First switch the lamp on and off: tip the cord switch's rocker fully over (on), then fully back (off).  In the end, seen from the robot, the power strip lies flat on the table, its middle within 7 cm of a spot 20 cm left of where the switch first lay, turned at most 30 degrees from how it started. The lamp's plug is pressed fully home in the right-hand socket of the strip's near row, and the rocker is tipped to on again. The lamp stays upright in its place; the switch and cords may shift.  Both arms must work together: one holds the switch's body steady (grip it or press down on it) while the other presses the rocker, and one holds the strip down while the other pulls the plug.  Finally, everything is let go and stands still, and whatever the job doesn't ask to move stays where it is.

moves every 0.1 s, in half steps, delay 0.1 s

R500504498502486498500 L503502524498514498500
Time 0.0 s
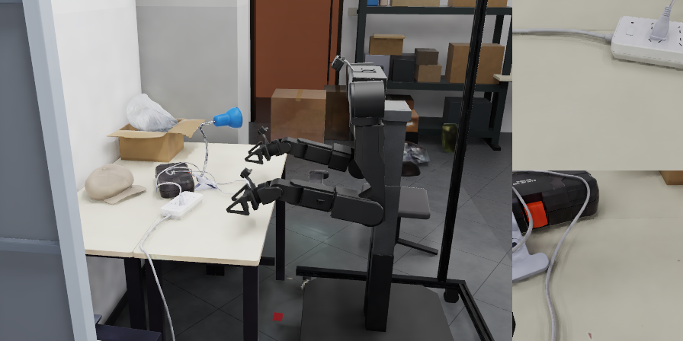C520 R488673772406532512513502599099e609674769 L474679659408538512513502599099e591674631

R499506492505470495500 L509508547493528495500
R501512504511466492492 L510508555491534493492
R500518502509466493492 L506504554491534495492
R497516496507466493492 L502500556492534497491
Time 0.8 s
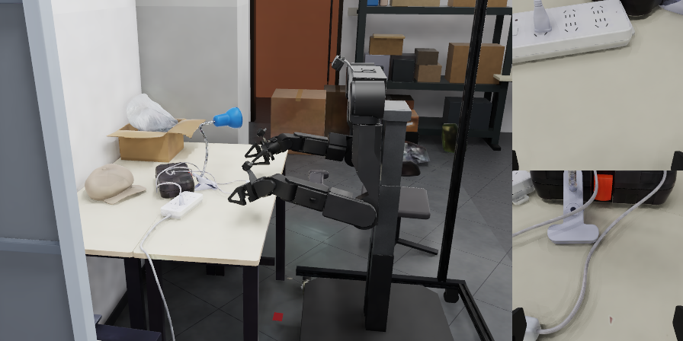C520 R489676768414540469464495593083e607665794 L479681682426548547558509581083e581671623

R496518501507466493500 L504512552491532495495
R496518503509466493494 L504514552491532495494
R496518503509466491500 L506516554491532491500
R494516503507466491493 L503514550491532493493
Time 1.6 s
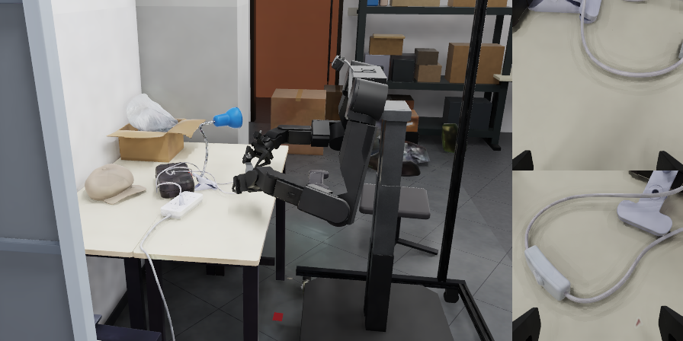C520 R491682765444551435421493561067e590652812 L483683706460559570590510543067e559667622

R491514505507468493495 L503518550491532493495
R495518505509468493493 L502518552491532493494
R493522509511470490500 L506514556491532491500
R497518507509468491494 L507514562491532491493
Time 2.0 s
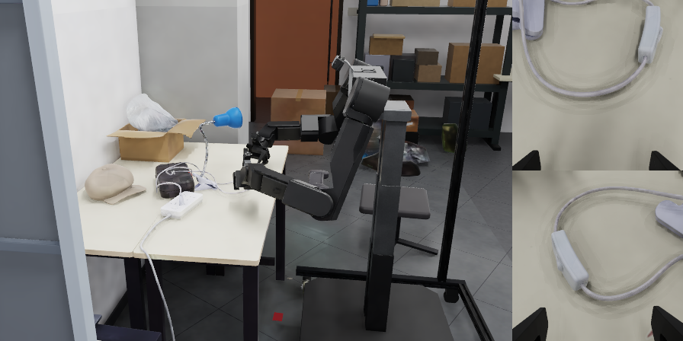C520 R491684764465556425408494539058e578645815 L485685715480566572598509519059e547662625

R495518507509468493500 L508510570495532491495
R490510503505482495500 L502508544497518492500
R491508495505484495495e451460509 L501510536495516495500
R500510486503478493495e445450510 L509512535495520493500
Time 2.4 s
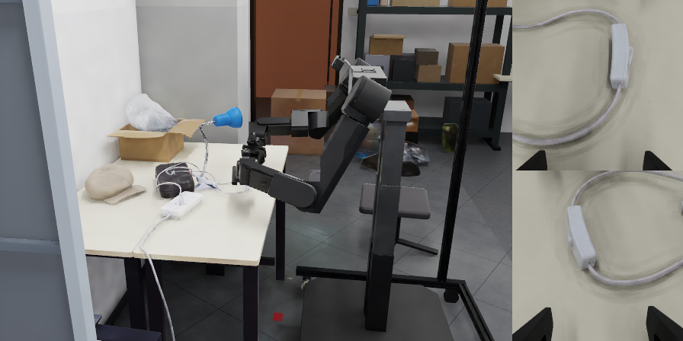C520 R491685764480558421403496523052e568639816 L487686723495569572600506502054e536658632

R501516504511476494500 L505506546495520493500
R494508517508490497500 L499500533497510496500
R499508508505492495500 L502506524499508496492
R502506502503488495500e469464507 L507510521497510496492
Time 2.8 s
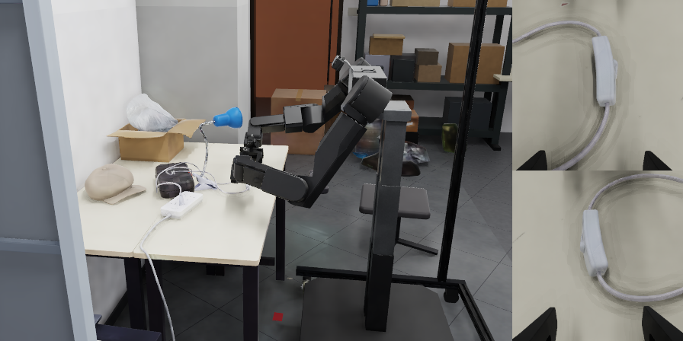C520 R492687764490561421401498511049e560632817 L487687729504571571600503491050e530655636

R496506503506490497500e465456507 L504506526497510496500
R495502509508490499500 L502498528500510498500
R499504510506492497500 L502502524497508496500
R499510508508490497500 L503504522497508496500
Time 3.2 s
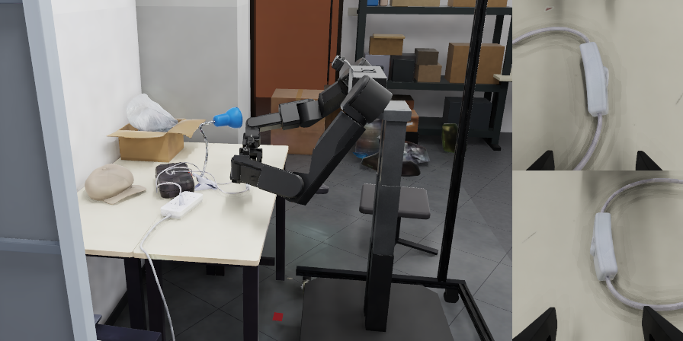C520 R492688763497562422400499504049e555627818 L488687732509572569599502485045e527653639

R496504503504490497500 L506502525499510496500
R494502503504494499500e476472500 L503502520500506498500
R495502497e484480500 L500502512
L501502508
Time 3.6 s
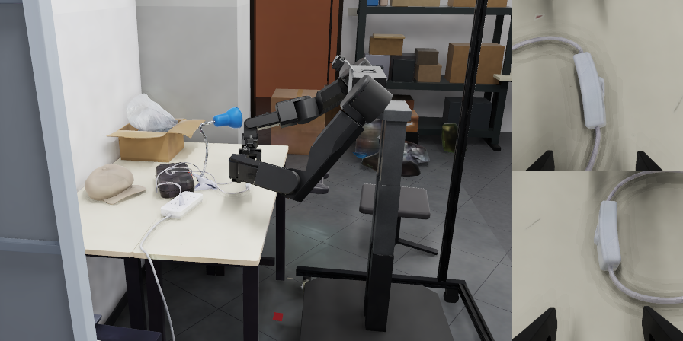C520 R492688763501563422400500499049e552624817 L488687734513572568598501481045e525652642

L501502508
R498496502 L501502508
R496498503 L501502508
R496498503 L501500506
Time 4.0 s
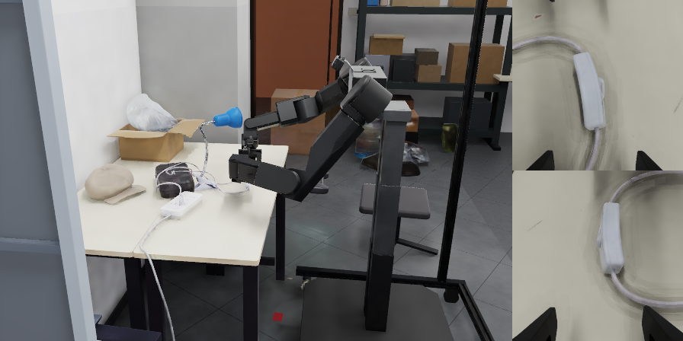C520 R492688763501563423400500499049e551623817 L488688734513572568598500480045e525652642

L501500504
hold
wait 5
R499508482 L502516514
R497516464 L502534526
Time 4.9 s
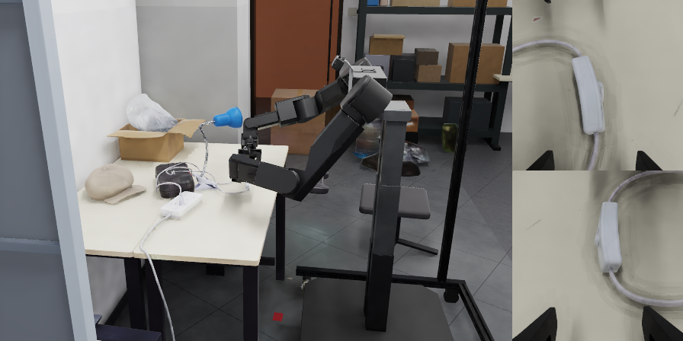C520 R491689764501566424400500499049e551624817 L488689735512572568598502480045e525652644

R498518448 L509542533
R501522437494500499500 L508544529
R505518455 L502528516
R505514463e490504489 L500510502
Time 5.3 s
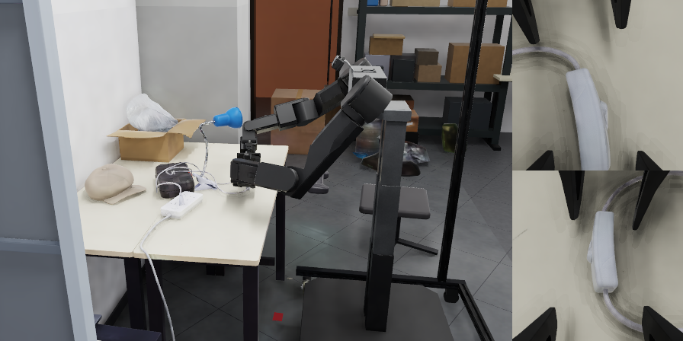C520 R491692757501565424400500499049e550626814 L490696741514572568598501480045e525652648

R501512465e486500490 L496500499
R510520470
R500506474
R502504469 L500500498500500500486
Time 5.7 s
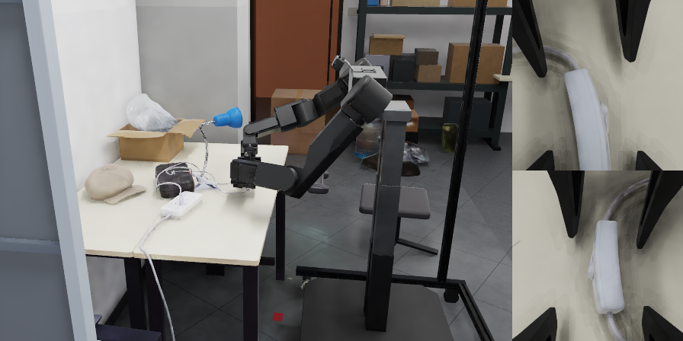C520 R490694753500565424400500500049e549627813 L489696742514572568598501480045e524652649

R502508473 L500500498500500500486
R502508471 L500500498500500500493
R504508469
R504510469
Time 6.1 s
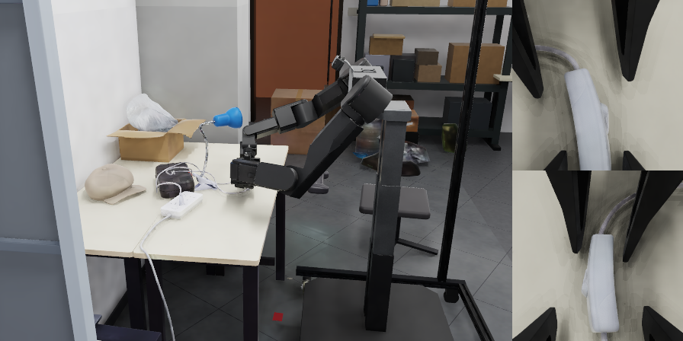C520 R489695751499565424400499500049e548627811 L489696742514572568598501480031e524652649

R506512473e490504489
R507510477e491502491
R510510486 L500500498500500500476
R501498490 L500500498500500500476
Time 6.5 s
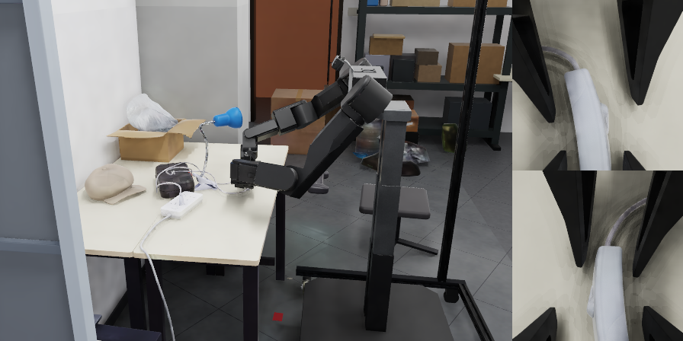C520 R491697748500565424400500500049e547628810 L489696742514572568598501480019e524652649

R501498490 L500500500500500500487
R500498488 L500500500500500500493
R501498490 L500500500500500500494
R501498490 L500500500500500500494
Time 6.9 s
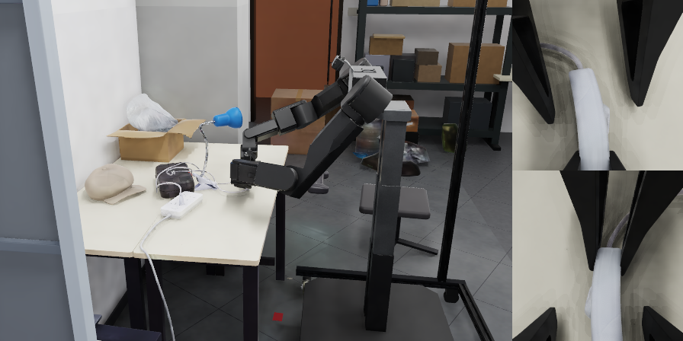C520 R491697748500564423400500500049e547628810 L489696742514572568598501480014e524652649

R501500494
hold
hold
hold
R489500494500500500478 L506500499
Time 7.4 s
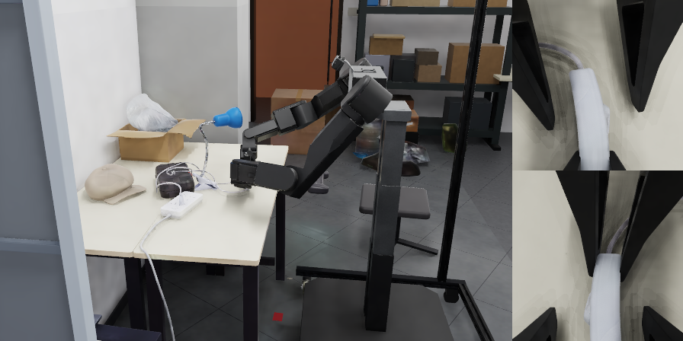C520 R490697747500564423400500500049e546628809 L489696742514572568598501480014e524652649

R480500491500500500478 L510500499
R475502496502500500489 L518502499
R473502508 L524498500
R478502513 L526500500
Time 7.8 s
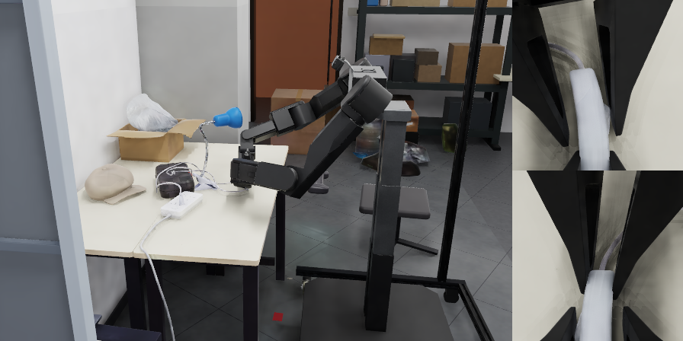C520 R489697744502562422400502498028e544628807 L489696741511574566598502481014e525652648

R480502515 L527502502505502495490
R483502521505504503500 L525502504505502495490
R483502525507504503500 L525502504503502495490
R484502529507504503500 L525502502503504495490
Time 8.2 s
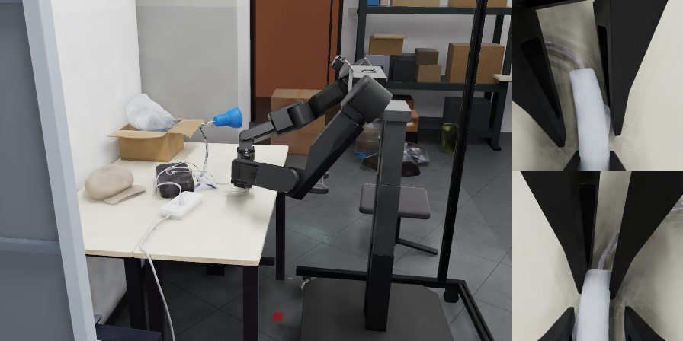C520 R488697743503562421400502498028e543628806 L489696740511574567598502483014e526653647

R482502531507504503500 L525502502506504497490
R483502535507504503500 L520502501
R481502537507504503500 L518502499
R483500539507504505500 L514502498
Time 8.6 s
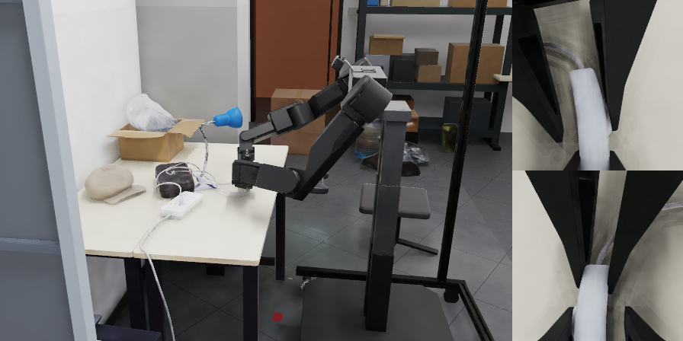C520 R489697744504561421400503496028e543628806 L490696740511573568598501482014e526653647

R486500544509506505500 L510502499
R500502553509506505500 L501502504
R511502559508506503500e524480537 L491502507
R508504553508506503500e521482531 L488506502
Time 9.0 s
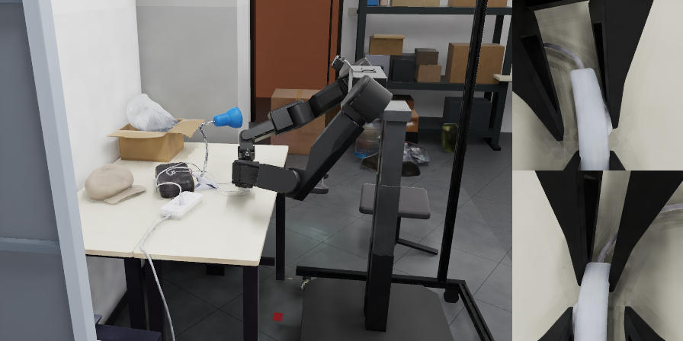C520 R489696747502562421400501498028e543627808 L490695741513571570598501481014e526653647

R506502540506504501500 L492506501
R502498512 L495500505
R501498506 L492500503
R501498506 L492500503
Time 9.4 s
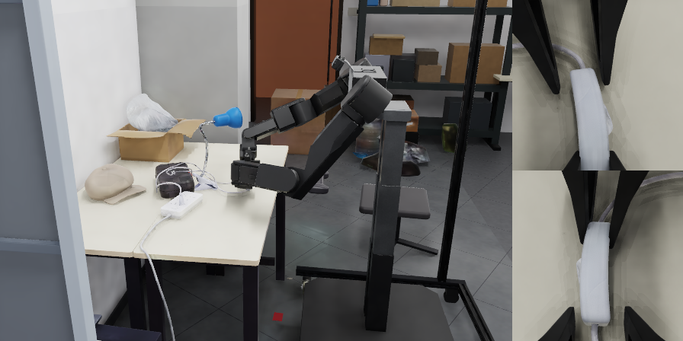C520 R490697751500563423400501500028e545625811 L490696740514571569598500480014e525652647

R501498506 L492500503
R501498506502498500479 L494500503
R501500506502500500479 L496500501
R501502504502500500490 L496500501
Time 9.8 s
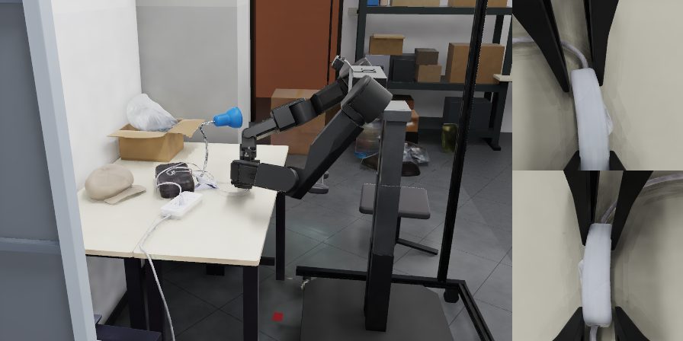C520 R490697752501564423400501500013e545625811 L489696741513571569598500480014e525652648

R503502504500500500494
R501502504500500500494
R500502502500500500494
L500500498498500500517
L500500498498500500517
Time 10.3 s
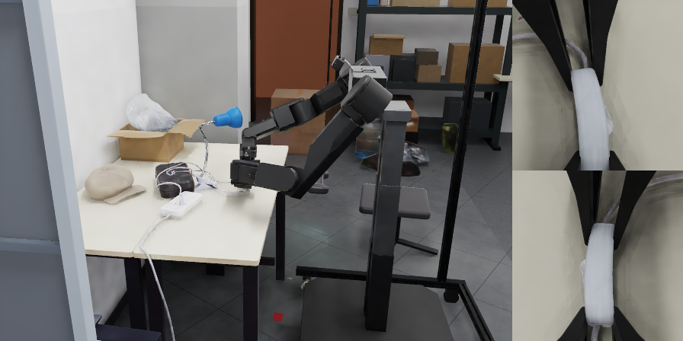C520 R490697752500564423400500500013e545625811 L489696741513572568598501480015e525652648

L500498500500500500514
hold
hold
hold
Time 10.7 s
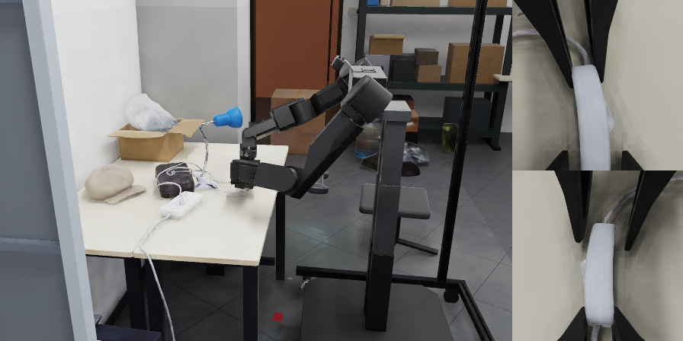C520 R490697752501564423400500500013e545625811 L489696741513572568598501480029e525652648

hold
L501500510500500500511
L503500518502500500511
L505498523502500498506
L505502521
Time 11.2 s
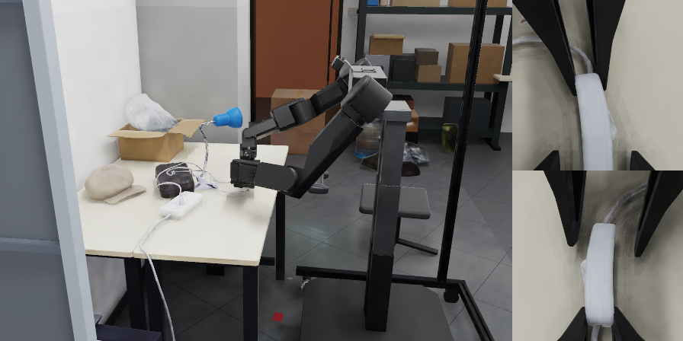C520 R490697752501564423400500500013e545625811 L489696743513571569598500481039e524652650

L507502519
L505504518
L507504517
L504504514
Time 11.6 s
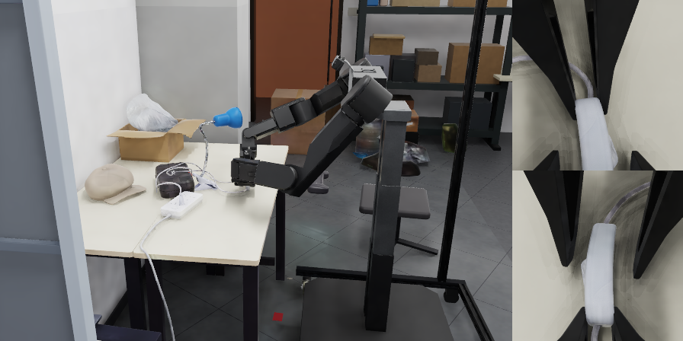C520 R490697752501564423400500500013e545625811 L490696746513571569598500481039e524652652

L503504508
L502504502
L502504502
L502504502
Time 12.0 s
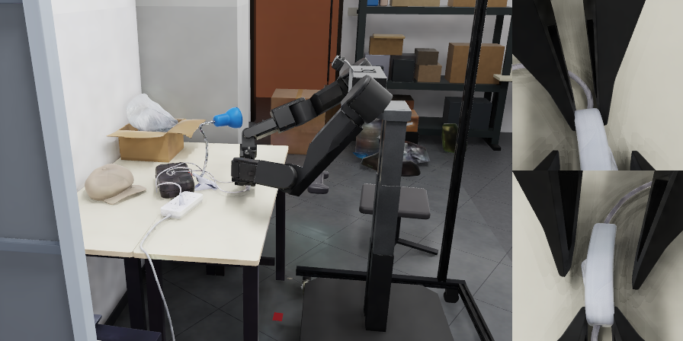C520 R490697752501564423400500500013e545625811 L490696747514572569598500481039e524652653

L502504502
hold
hold
hold
hold
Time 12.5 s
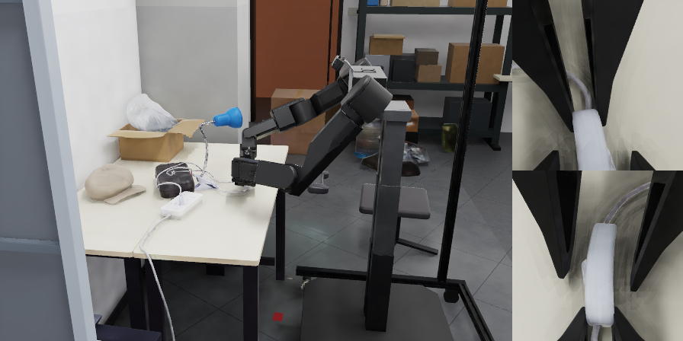C520 R490697752501564423400500500013e545625811 L490696747514572568598500480039e524651653

hold
R506500499 L489500496500500500488
R512500498 L480500491500500500488
R518498499 L476498491498500500494
R524498500 L473500494
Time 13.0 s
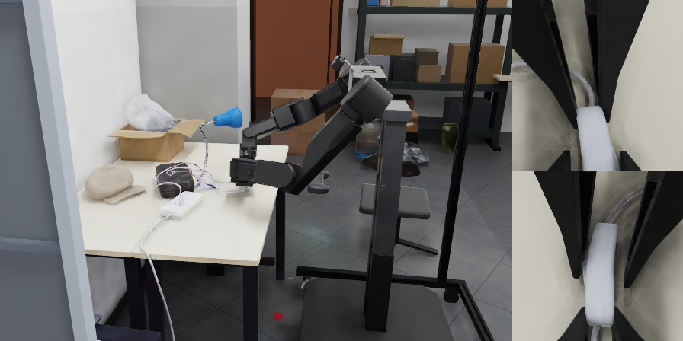C520 R490697752499565424400498500013e546625812 L489696747515571569598499479027e523650654

R526502498 L475500494
R525502492495498495490 L476502487
R524502486495498495490 L482500486
R522502485495498495490 L482498485
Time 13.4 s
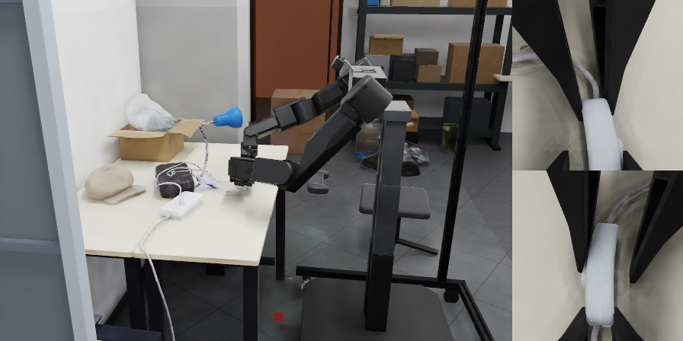C520 R490697754498566425400498501013e548625813 L489696748516571568598499478028e521649655

R522502487493496497490 L481498483
R522502487493496497490 L481496479
R519500489 L478496477499494504500
R517500491 L476498473500494502500e492492473
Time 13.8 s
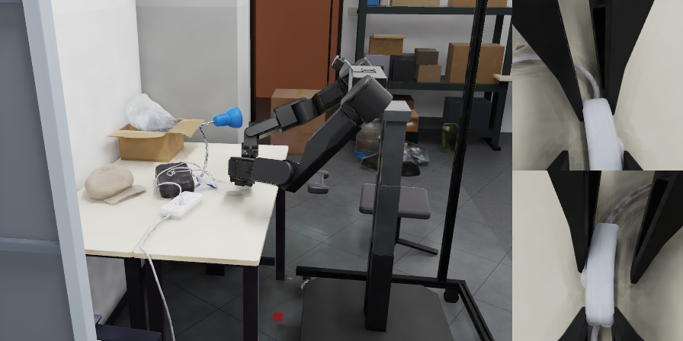C520 R491697754498565424400498502013e548625813 L489696748517572568597499477029e521649655

R517500493 L475500467500494502500e492492471
R515502494 L472500462496494503500
R512502496 L476500463497494505500
R508504499 L480502458498492502500
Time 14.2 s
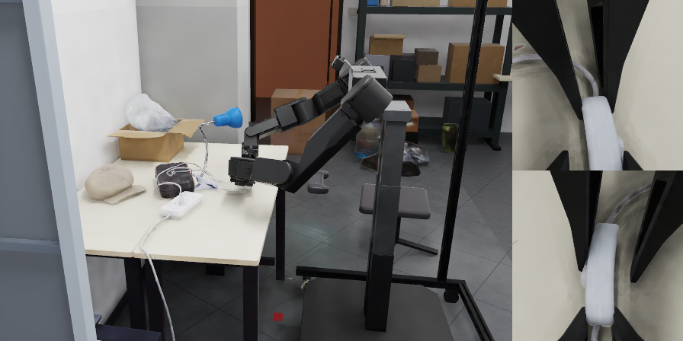C520 R491696753498564423400498501013e548625813 L490696747517571568597500476029e521649653

R495506497 L491500453498492502507
R485508496 L500500447498492500507
R486508498 L503468451500492500511
R484502504 L507440463504496499507
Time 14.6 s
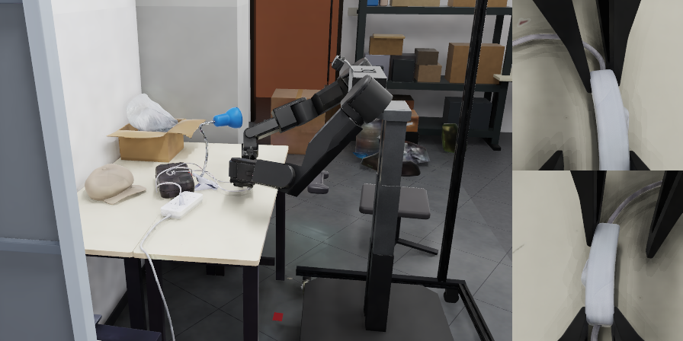C520 R492697752502563422400500498013e547625812 L489695740514574565598499480038e523650648

R487498510 L503440481508498503500
R487498510 L485454464507484505505
R487498508 L475464443508470503505
R487498508 L471478429511464504505
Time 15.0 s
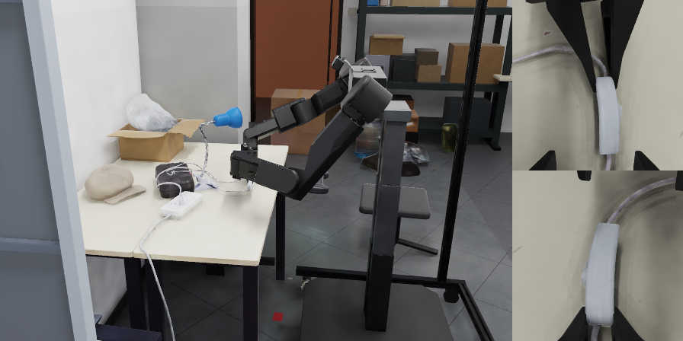C520 R492697752501563422400500498013e546625812 L486684735505572570600502490045e527653642

R489498506 L470488434511462504500
R492498503 L471492440509464505500
L471490440509464505500
L468492436509464505500
